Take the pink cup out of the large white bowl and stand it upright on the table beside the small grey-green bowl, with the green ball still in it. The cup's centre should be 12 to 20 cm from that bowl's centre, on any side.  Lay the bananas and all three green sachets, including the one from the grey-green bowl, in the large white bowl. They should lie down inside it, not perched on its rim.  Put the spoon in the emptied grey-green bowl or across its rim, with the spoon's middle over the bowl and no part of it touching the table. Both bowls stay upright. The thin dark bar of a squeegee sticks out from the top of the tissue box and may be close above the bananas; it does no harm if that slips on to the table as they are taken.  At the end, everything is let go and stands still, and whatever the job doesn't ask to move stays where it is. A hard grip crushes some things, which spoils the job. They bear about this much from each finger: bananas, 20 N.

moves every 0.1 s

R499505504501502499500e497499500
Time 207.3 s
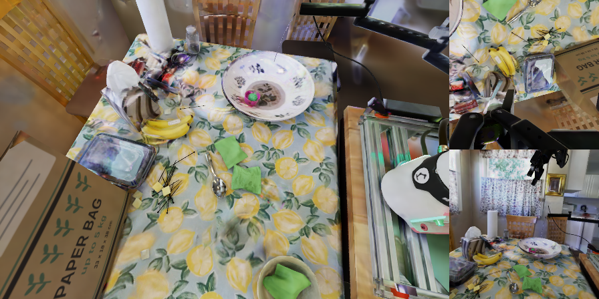C564 R511545327462592486471474408088e643476284

R497518516502507497500e487497500
R494537534504514494500e472494500
R492560555507522490500e455492502
R493582571510529487500e438491506
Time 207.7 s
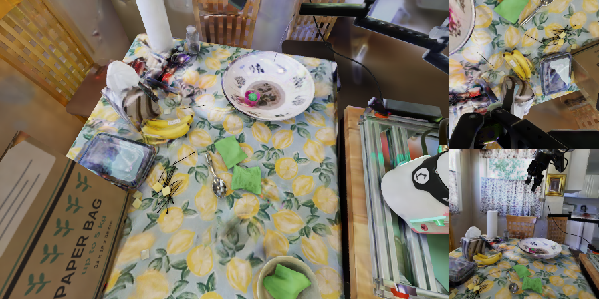C564 R511555336466594493456478413088e637475285

R497600579511533486500e424494512
R503613580511534486500e415499520
R511621576509533487500e411506528
R509587552506523492500e435507524
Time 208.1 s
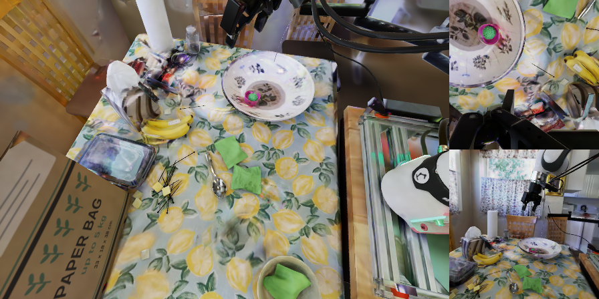C564 R514587359481598511428494431088e616474291

R514588545505522493500e438513530
R519589538504522495500e442519535
R526597533503524496500e443525541
R530601524501522498500e446529545
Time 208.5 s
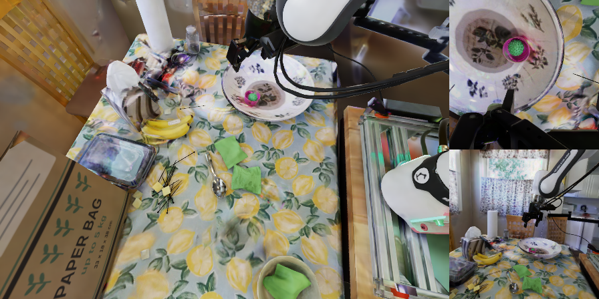C564 R522615369491598517414501449088e599479301

R528593513499519499500e453531545
R522575505498515500500e465528539
R513549501498511501500e478521528
R503524500499506502500e490511516
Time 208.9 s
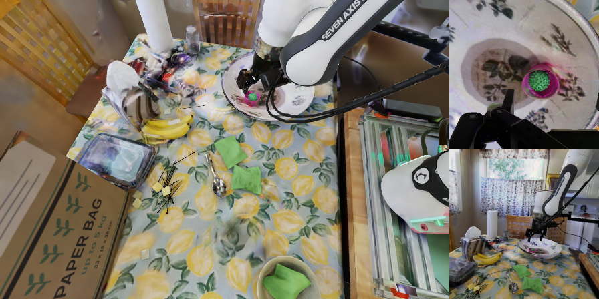C564 R531638371496599516407502463088e588486312

R497507501500503502500
R495498502
R495495503
R496495503
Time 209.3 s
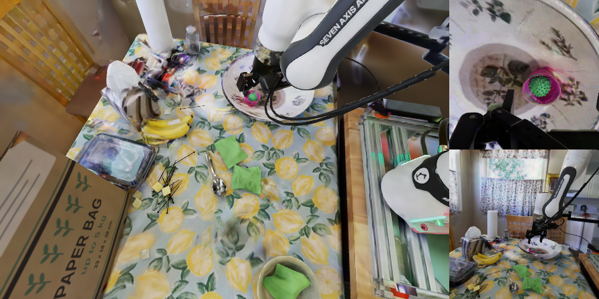C564 R531640370495599515407501464088e587488313

R496496503
R497496503
R498497502
R499498501
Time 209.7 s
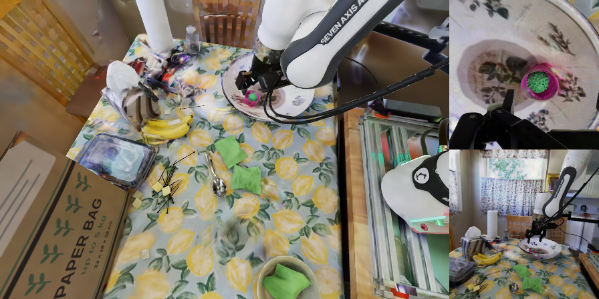C564 R530639371494599516406500465088e588488314

hold
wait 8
R501513506
R501526514
R501526514
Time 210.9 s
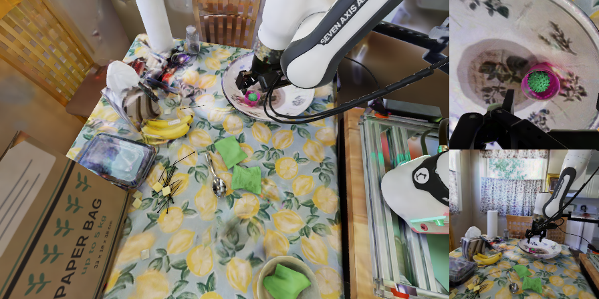C564 R530640372494599516406500465088e587488315

R499538519
R496545522
R495542520
R495541518
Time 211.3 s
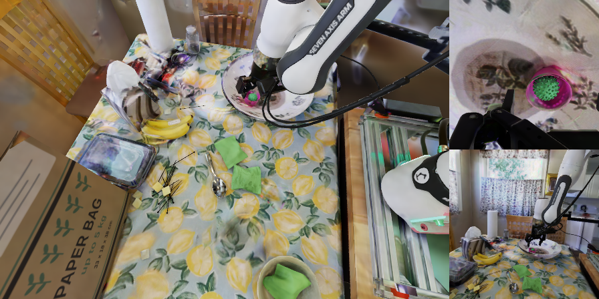C564 R531649375494599515406500466088e583494320

R495539516
R496529513
R497520511
R497513510501498500460
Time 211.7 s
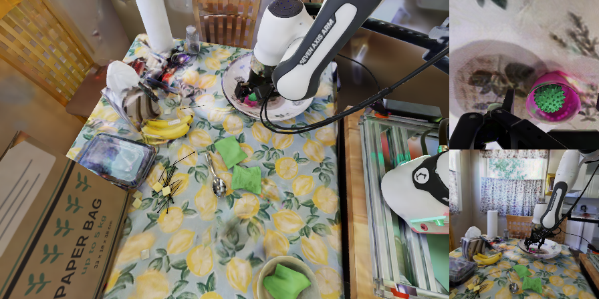C564 R530656377494599515406499466087e579499324

R498508509501498500460
R499507508501498500460
R499507507501498500460
R500507506501498499460
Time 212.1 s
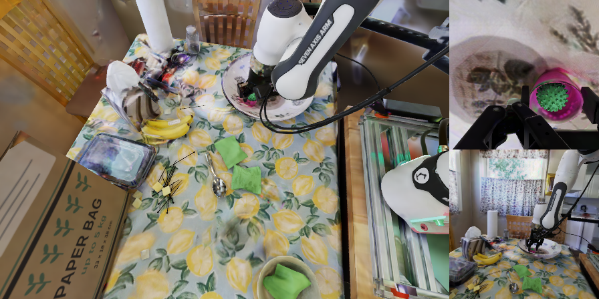C564 R529656378494599516406499466058e579500325

R500507505501498499460
R500507504501499499460
R500506502500500499460
R500506501
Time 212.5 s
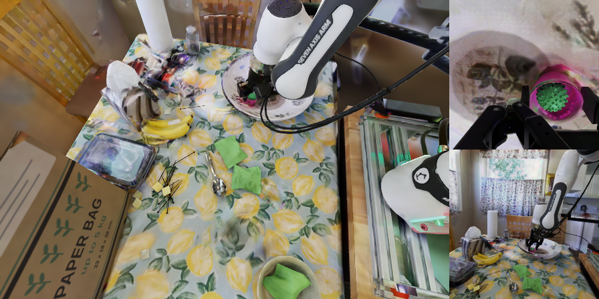C564 R529656379493598516406500465058e578500325

R501506500
R501506500
R501506500
R501493500
R501480500
R501458495
R502437488
R504432478
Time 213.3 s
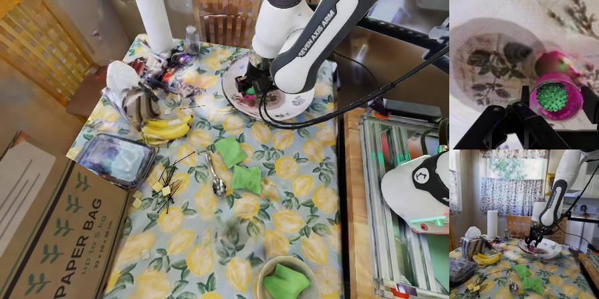C564 R528652381493598517407500464058e580498323

R508434468
R512452468
R514470472498501498490
R513483478498502498490
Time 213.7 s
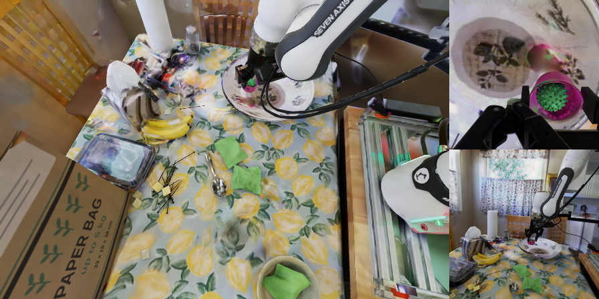C564 R527637377492598518407499463058e587489316

R512490482498502498490
R509491484498502498490
R508490486498502498490
R506490488
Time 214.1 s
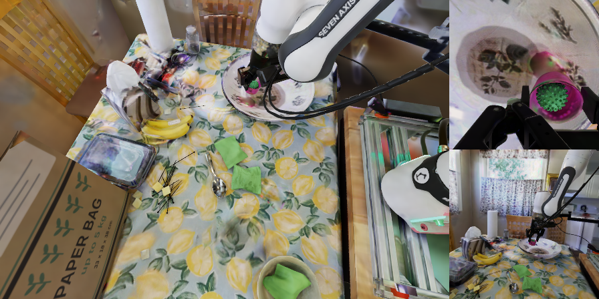C564 R529637375494598517407500463058e589487315

R503490491
R501493494
R500497497
hold
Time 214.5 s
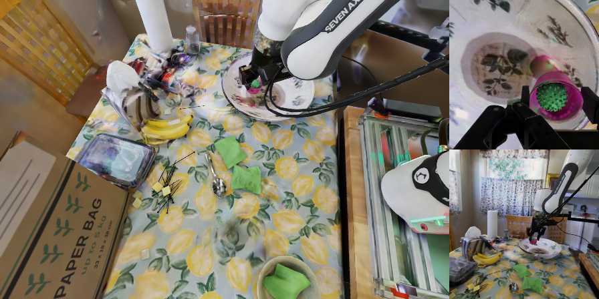C564 R529634372494598516407501465058e591485312

R500503501
R499504501
R499503502
R498503502
R498503502
R498503502
R498503502
R498503502
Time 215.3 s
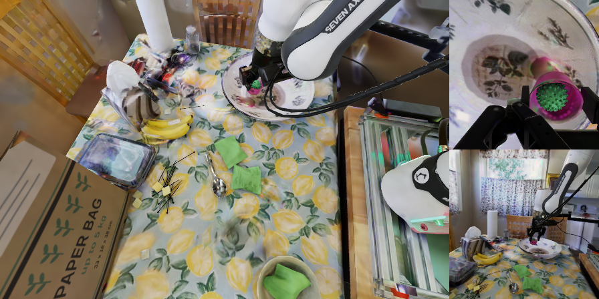C564 R530635372495599516406501465058e591485312

R498502502
R497501503
R497500503
R498500502
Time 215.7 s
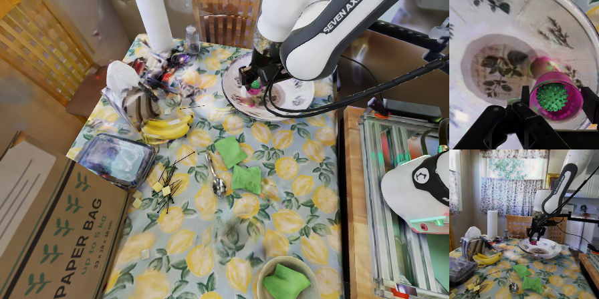C564 R529635372495599516406501465058e590486313

hold
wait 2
R498500497e500500499
R493502488500498501490e497500497
R487505474499495501490e493500492
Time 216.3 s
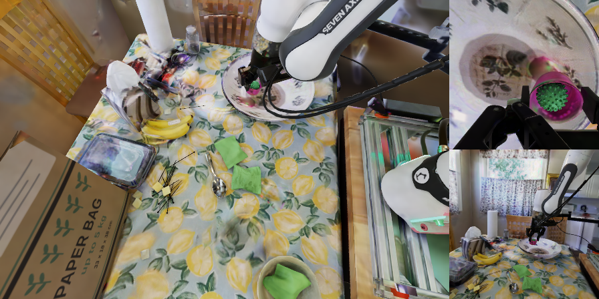C564 R528635372495599516407501464058e589486312

R479508457499492501490e488501486
R475512439499489501490e484501479
R475514425499487501490e481501473
R478516415499486501490e480501467
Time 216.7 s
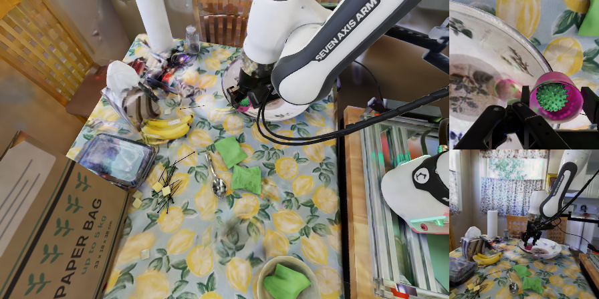C564 R519639354492599513411499454058e584487307

R482516408499485501490e481500462
R488515404499484500490e483500457
R495515401500483500490e486500453
R502514402501482500490e489500451
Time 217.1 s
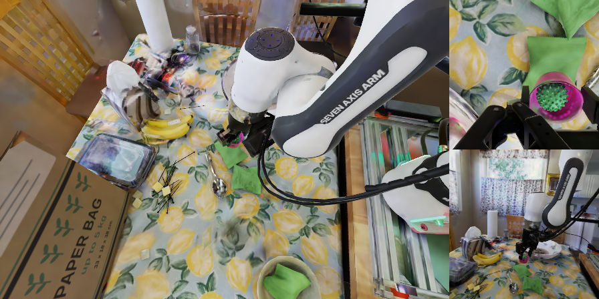C564 R511644323491599510421499439058e578488295

R510513404501482501490e493500449
R517512409501483501490e498500449
R523510416501483501490e502500449
R526508425502484501490e506500451
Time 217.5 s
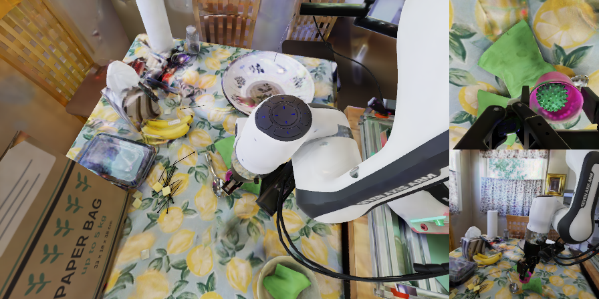C564 R513648293489599508434499425058e575488280

R528506434502484501490e509500455
R529504445502485502490e512499460
R527503455502487502490e513499465
R525501466503488502490e512499472
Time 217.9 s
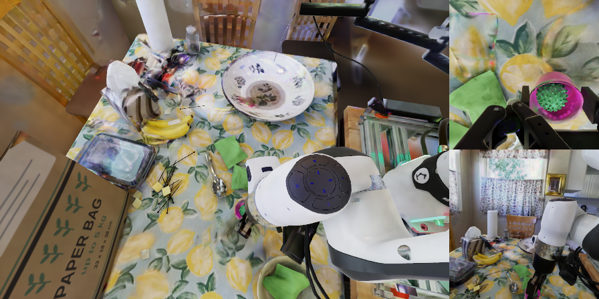C564 R520651273487599508445499417058e577489267

R520500478503490502490e511499479
R515499489502493502490e509498487
R510498497501496501490e505498495
R506498502
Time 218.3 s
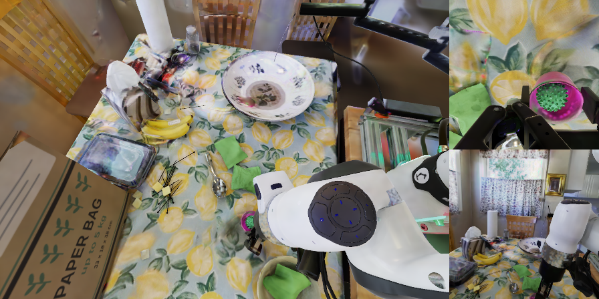C564 R523651267486599509450500413058e579489262

R504498504
R504497504
R504498503
R504498503
R504498502
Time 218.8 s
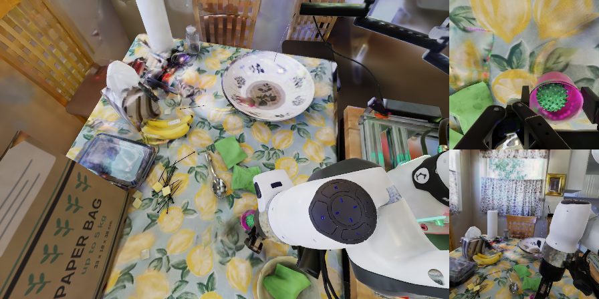C564 R523651268486599509451501413058e579489262

R504498501
R503498499
R502498499
R500497499
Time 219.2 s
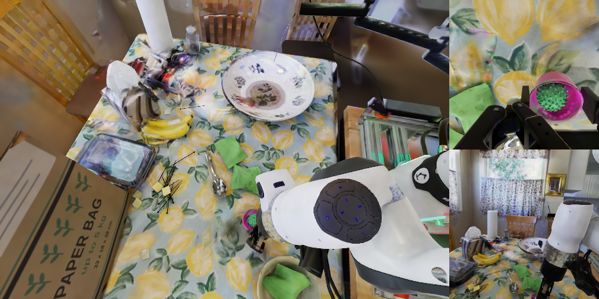C564 R524651268485599509451501413058e579489262

R500497499
R500497500
R500498499
hold
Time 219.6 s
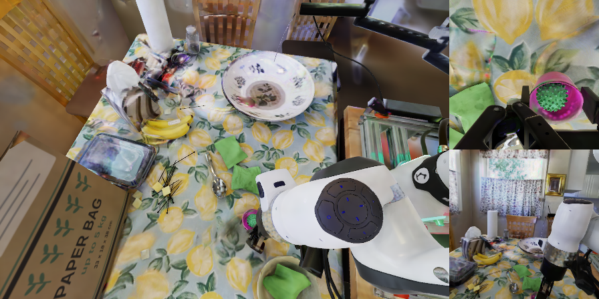C564 R524651268485598509451500413058e579489262

hold
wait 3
R501509496
R502518492
R502525491
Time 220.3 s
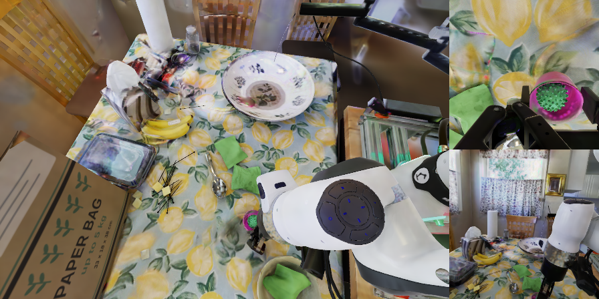C564 R525651267485599508451500413058e579489262

R500531492
R496531496
R492530499
R491524500
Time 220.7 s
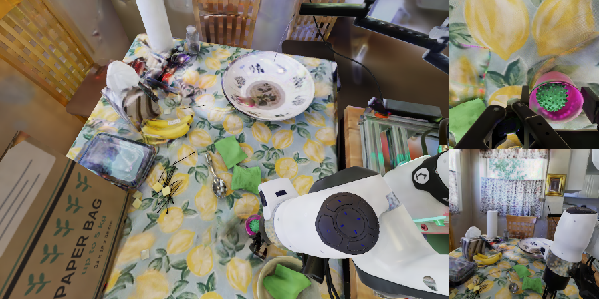C564 R526657266486599509452501412058e575493259

R491518500
R492513499
R493510499
R493509499499501501530
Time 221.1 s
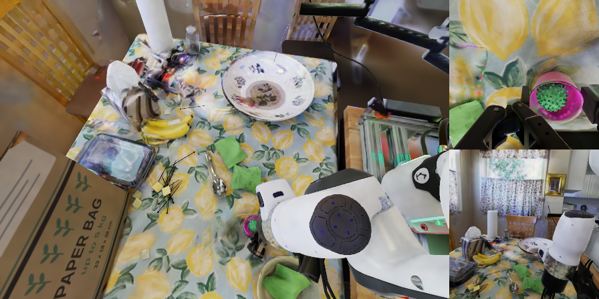C564 R525659266486599509452501413058e573495258

R495509500499501501530
R496507500500501501530
R498505500500500500522
R500502499500500500513
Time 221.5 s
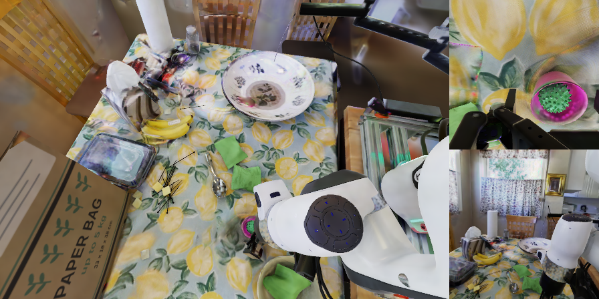C564 R524661266485599509451500413086e570497258

hold
R500498500
R500497501
R501498501
R501498501
R501498500
R501498500
R501498500
R502484499
R504471498
R508452495
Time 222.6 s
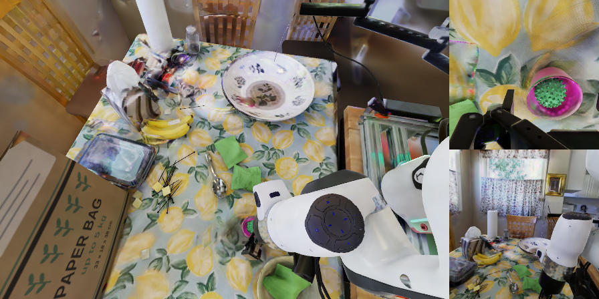C564 R523658265483598508450499413088e573495259

R514437493
R524442481499499495500
R533452468497499493500
R537467465496499492500
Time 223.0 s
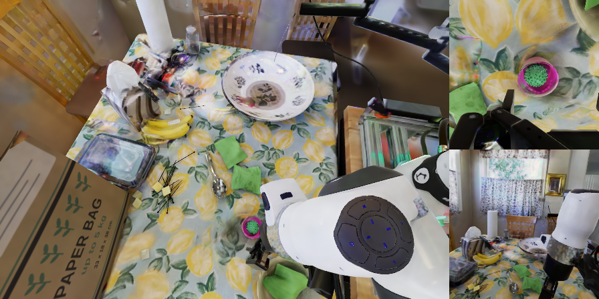C564 R525644260484599507451499413088e588484261

R537480464497501492500
R536489464497502491500
R534495464498502492500
R531497464498502492500
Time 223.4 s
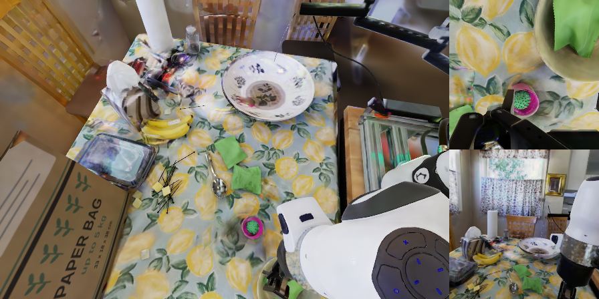C564 R533640248490599504450498413088e595480263

R528498467498502493500
R525498471498502493500
R521497475499501494500
R516497480499501494500
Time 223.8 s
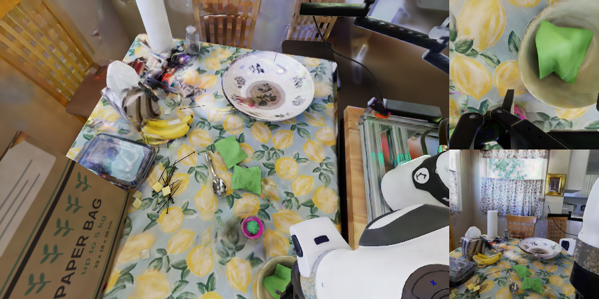C564 R539640240494600501449498414088e597480262

R513497483500501495500
R511497485500501495500
R510497487500501496500
R510498487500501496500
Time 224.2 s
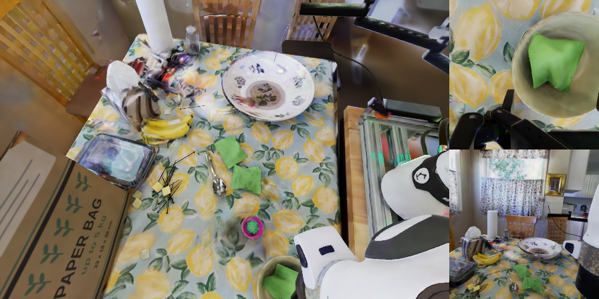C564 R541640236496600500449498414088e598480262

R510498488500501496500
R511498488500501496500
R509498489500500496500
R508498492500500496500
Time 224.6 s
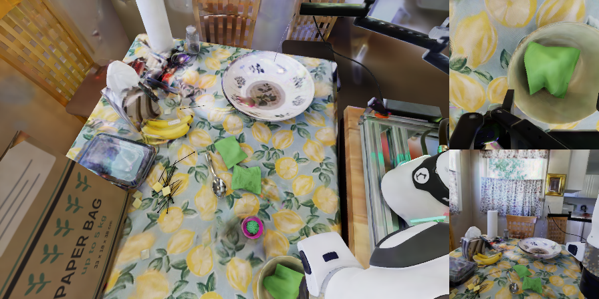C564 R542640234497600500448498415088e598480262

R506498494501500497500
R505498496501500497500
R505498497501500497500
R505498497501500497500
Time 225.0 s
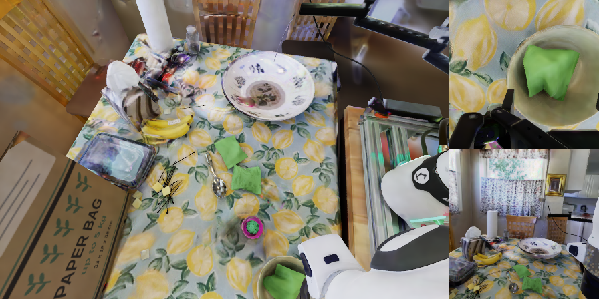C564 R543640233499600500448499415088e598480261

R504498497
R502498498
hold
hold
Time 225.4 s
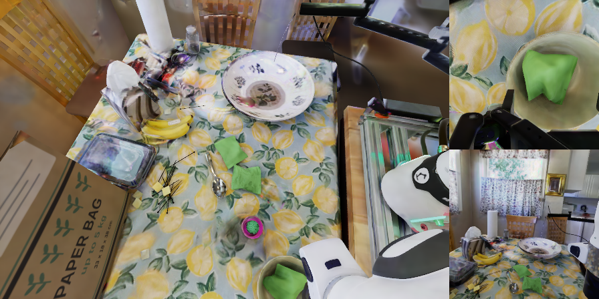C564 R544640232500600500448500415088e599480262

R499500502
hold
hold
hold
hold
